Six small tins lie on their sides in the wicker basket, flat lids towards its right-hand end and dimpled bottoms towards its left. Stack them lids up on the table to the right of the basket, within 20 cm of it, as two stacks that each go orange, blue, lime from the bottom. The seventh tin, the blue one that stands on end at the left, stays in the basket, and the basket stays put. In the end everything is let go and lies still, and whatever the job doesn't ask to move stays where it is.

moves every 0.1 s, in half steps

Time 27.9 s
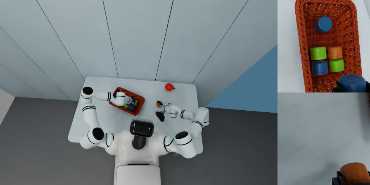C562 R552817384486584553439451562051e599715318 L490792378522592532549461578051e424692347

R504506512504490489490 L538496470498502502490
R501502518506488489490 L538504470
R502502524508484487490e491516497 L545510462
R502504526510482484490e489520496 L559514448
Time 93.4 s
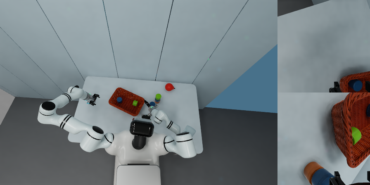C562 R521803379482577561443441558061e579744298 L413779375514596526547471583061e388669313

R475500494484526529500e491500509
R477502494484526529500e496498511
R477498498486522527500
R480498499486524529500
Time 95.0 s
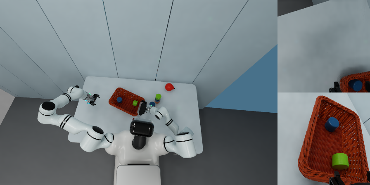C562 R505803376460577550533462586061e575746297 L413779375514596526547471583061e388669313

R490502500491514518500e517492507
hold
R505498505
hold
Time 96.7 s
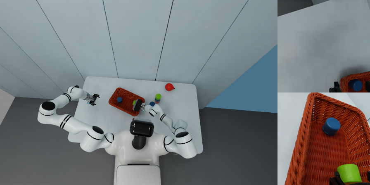C562 R495817387458576549539467586061e567743309 L413779375514596526547471583061e388669313

R479530524e476480538
R489534522e480478542
R496526523
R503524516
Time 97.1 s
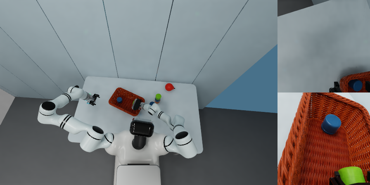C562 R493823391458576549540467586061e564740315 L413779375514596526547471583061e388669313

R499522506
R496514503
R500512500e497488517
R502510498498500498460e501488516
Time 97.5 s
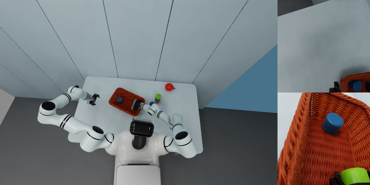C562 R492826391457576549540467586056e562739317 L413779375514596526547471583061e388669313

R507502505500500498460
R507502503500500500460
R502502500500500500460
R501486494500500498460
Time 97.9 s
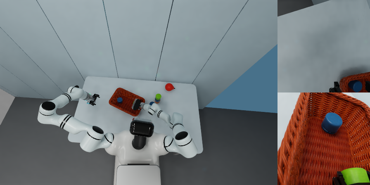C562 R493826392457576549539467586050e563738318 L413779375514596526547471583061e388669313

R498472486
R490442475
R489424467e543492501
R493448481e530488507
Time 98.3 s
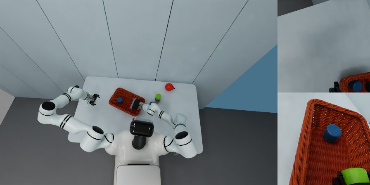C562 R490814387457576548540468586050e568738316 L413779375514596526547471583061e388669313

R504482497
R508502501
hold
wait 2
R502484498504490489490
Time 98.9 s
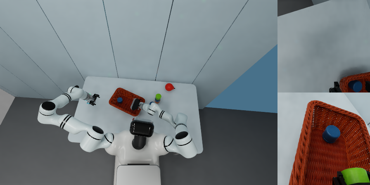C562 R491813386458577548538466586050e569737318 L413779375514596526547471583061e388669313

R506466499511480478490
R511456502516474473490
R519458503518474471490
R529464503516474471490
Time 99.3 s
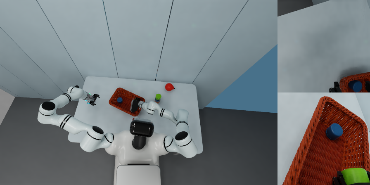C562 R494806386464579549515453587050e571731323 L413779375514596526547471583061e388669313

R531468503516474471490e520458533
R539474502516474471490
R539474504516474471490
R543480503516476471490
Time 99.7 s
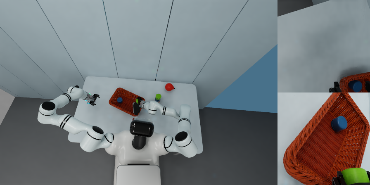C562 R501801385471581551488443582050e575724328 L413779375514596526547471583061e388669313

R543484501516474471490
R545488501516474471490
R545490503518476473490
R545492503516476473490
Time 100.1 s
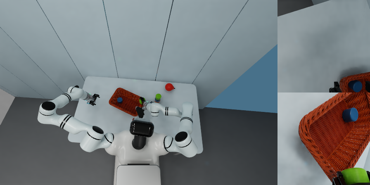C562 R509800384477580556461440570050e579719330 L413779375514596526547471583061e388669313

R545494501516474471490
R547496503516474471490
R543498501516474471490
R543498501516476471490
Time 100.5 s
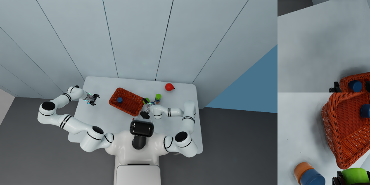C562 R518800384483578560437444554050e582716330 L413779375514596526547471583061e388669313

R543500501516476473490e522508484
R543504501516474473490e526516476
R548512496514478473490
R544516495514478471490
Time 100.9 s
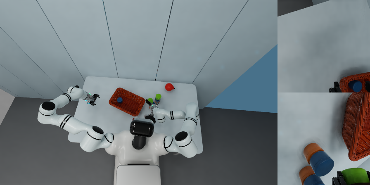C562 R526801384486574566418454535050e587718326 L413779375514596526547471583061e388669313

R540514500516476471490
R532516499516474473490e523530464
R531518501514476473490e524538458
R521520495506490487490
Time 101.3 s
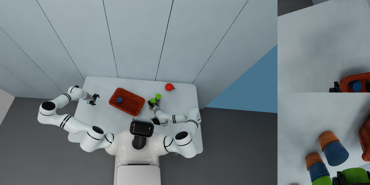C562 R533804384488569571407468515050e590721322 L413779375514596526547471583061e388669313

R511518494508488485490
R506516499511482480490
R506514499507486483490e505530469
R504510501509484482490e508534462
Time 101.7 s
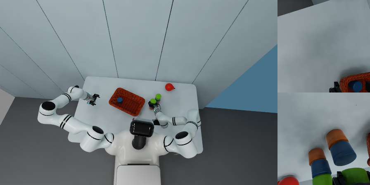C562 R534806384488566575402480502050e590725318 L413779375514596526547471583061e388669313

R505520493509482482490
R505518493506486485490
R500510502509484482490e500524474
R498512502513480478490e499530466
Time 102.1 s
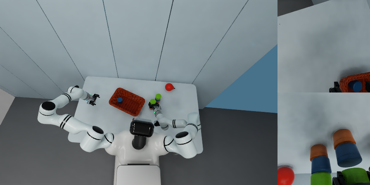C562 R535808384487562578401494488050e591729314 L413779375514596526547471583061e388669313

R503518493508488485490
R499510494501496494490
hold
Re503506491
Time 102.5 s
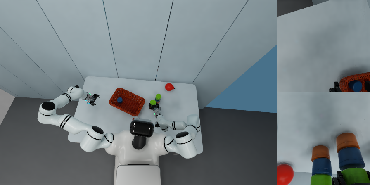C562 R535810384488561578401499485050e590731312 L413779375514596526547471583061e388669313

Re503506491
R497502496
hold
hold
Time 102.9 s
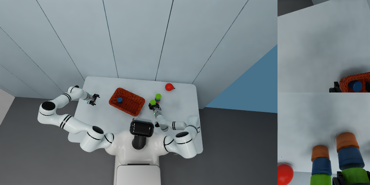C562 R535810384488561578401499485050e591731311 L413779375514596526547471583061e388669313

hold
R498506502
R496512503
R500510502e499520470
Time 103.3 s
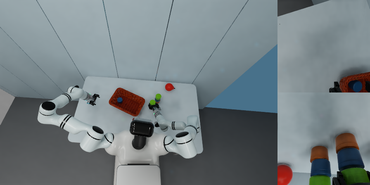C562 R534810384487561578401499485050e590732310 L413779375514596526547471583061e388669313

R500508500e502522463
R505510495498502502514
R503508495500500500513
R504500501502500500511
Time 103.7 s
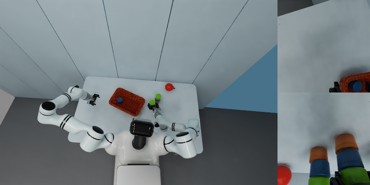C562 R534811384487561579401499485060e590735306 L413779375514596526547471583061e388669313

R504498499e502512475
R503482495e510508472
R502470488
R506448487
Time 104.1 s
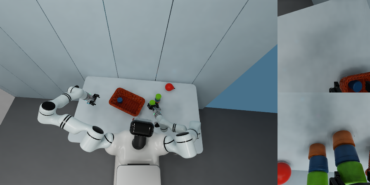C562 R533807382486561578401498484061e592735303 L413779375514596526547471583061e388669313

R513428490
R514416471
R516414451e534484472
R514452463e522496472
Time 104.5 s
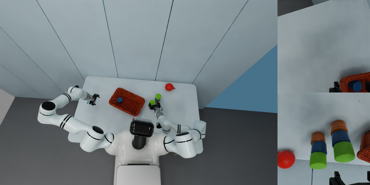C562 R534791376486560579401498484061e598731301 L413779375514596526547471583061e388669313

R512488488
R508502501
R506500501
R504500501
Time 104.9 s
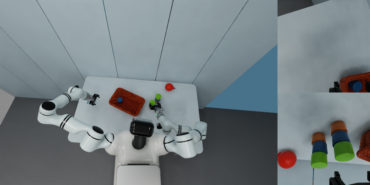C562 R535790375487560579401498484061e598731300 L413779375514596526547471583061e388669313

R504500501
hold
hold
hold
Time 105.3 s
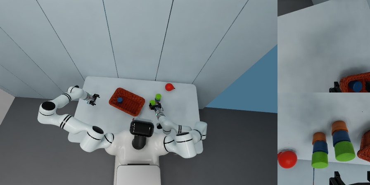C562 R535790375487560579401499485061e599731300 L413779375514596526547471583061e388669313

hold
hold
hold
hold
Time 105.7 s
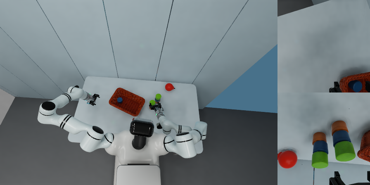C562 R536790375487560579401499485061e599731300 L413779375514596526547471583061e388669313

hold
hold
hold
hold
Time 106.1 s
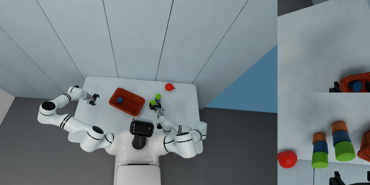C562 R536790375487560579401499485061e599731300 L413779375514596526547471583061e388669313

done
